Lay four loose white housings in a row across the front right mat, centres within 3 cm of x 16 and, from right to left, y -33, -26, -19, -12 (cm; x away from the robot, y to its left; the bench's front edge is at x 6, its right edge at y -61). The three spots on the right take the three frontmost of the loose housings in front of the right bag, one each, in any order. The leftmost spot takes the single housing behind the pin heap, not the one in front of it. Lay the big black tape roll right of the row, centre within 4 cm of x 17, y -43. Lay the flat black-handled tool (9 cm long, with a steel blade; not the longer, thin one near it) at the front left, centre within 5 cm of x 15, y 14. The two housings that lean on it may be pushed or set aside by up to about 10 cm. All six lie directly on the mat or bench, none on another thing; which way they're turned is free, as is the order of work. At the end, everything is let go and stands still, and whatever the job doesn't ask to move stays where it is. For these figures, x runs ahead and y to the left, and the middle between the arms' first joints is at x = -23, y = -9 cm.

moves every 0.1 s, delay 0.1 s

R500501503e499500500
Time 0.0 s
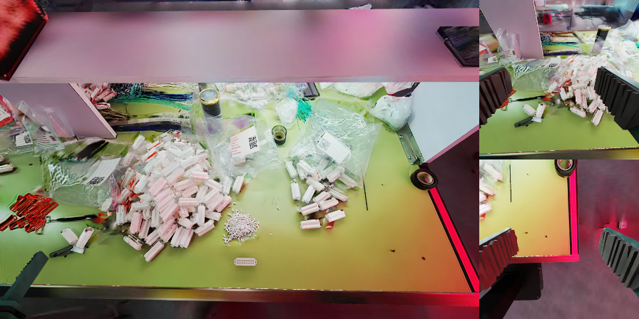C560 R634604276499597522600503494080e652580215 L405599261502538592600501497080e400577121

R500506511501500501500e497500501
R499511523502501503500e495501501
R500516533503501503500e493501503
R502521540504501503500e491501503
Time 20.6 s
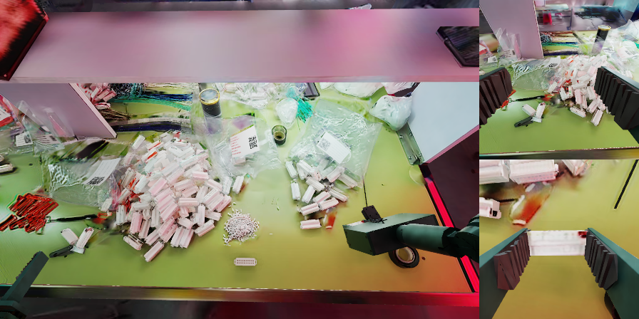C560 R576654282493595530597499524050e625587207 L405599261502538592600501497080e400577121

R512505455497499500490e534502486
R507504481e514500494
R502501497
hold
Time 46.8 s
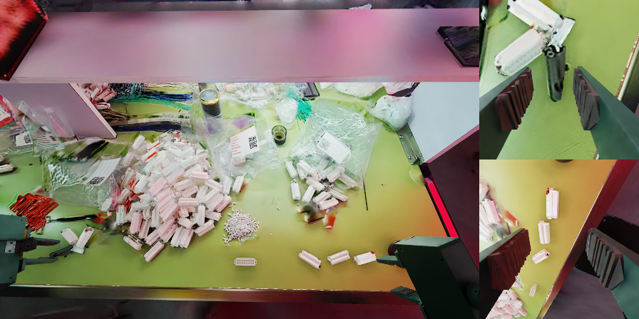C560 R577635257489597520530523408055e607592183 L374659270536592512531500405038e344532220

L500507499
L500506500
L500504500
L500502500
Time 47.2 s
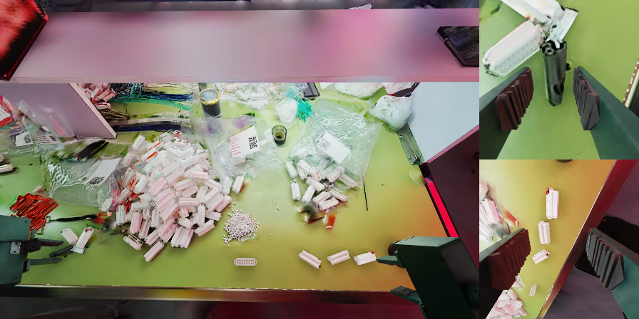C560 R577635257489597520530523408055e607592183 L374662270536592511531500405038e345535220

L500501500500500500462
L500501500500500500462
L500500500500500500471
L500500499500500500480
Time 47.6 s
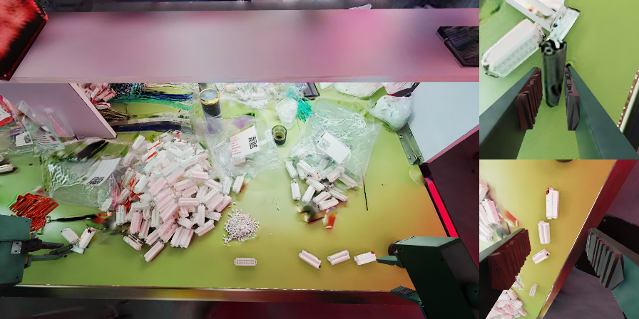C560 R577635257489597520530523408055e607592183 L374662270537592512530500405021e345535220

L500500500500500500480
L500500500500500500480
L499498494
L498496489
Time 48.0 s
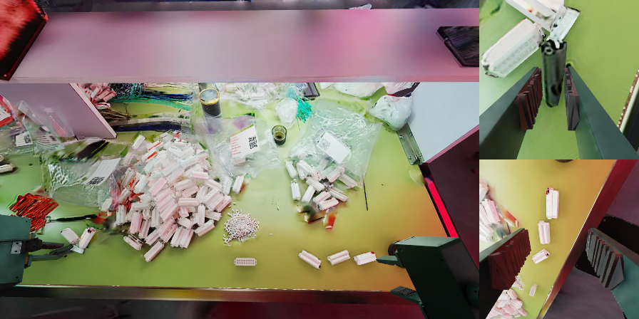C560 R577635257489597520530523408055e607592183 L374662270537592512530500405021e345535220

L498498492
L498489496
L499479497
L498486499
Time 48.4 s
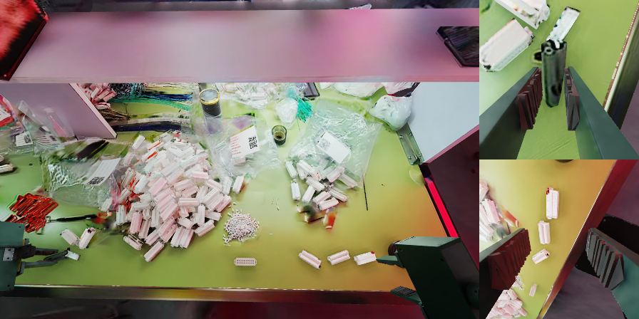C560 R577635257489597520530523408055e607592183 L374657266537592511530500405021e342532217

L500496502
hold
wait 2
L514496499500497500490
L527493498500495500490
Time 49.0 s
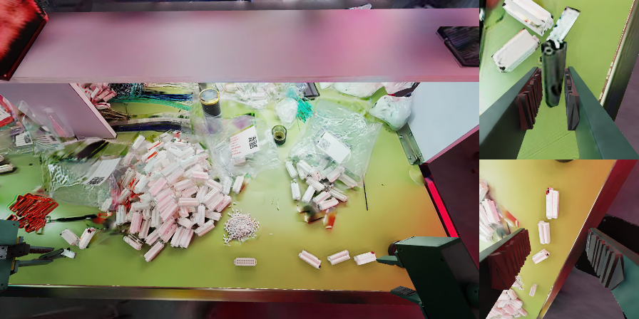C560 R577635257489597520530523408055e607592183 L374656266536592512531500405021e341529216

L532494498500496500490
L533496500501495500490
L533497500501495500490
L534498499500495500490
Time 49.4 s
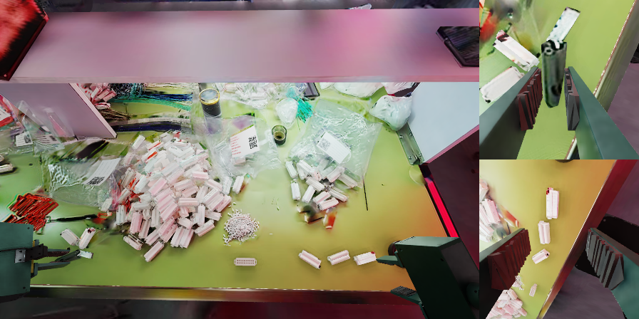C560 R577635257489597520530523408055e607592183 L388654265535592515540500408021e341527218

L535498499500495500490
L535498500501496501490
L535498500501496500490
L535497501501495500490
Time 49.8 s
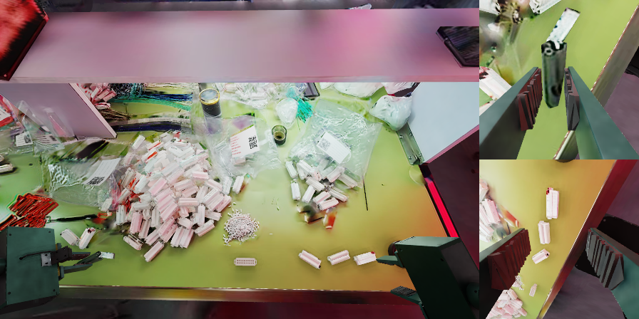C560 R577635257489597520530523408055e607592183 L402654264533593517547500412021e347524227

L533499500500495500490
L535499500500496500490
L535499500501495500490
L535499499500495500490
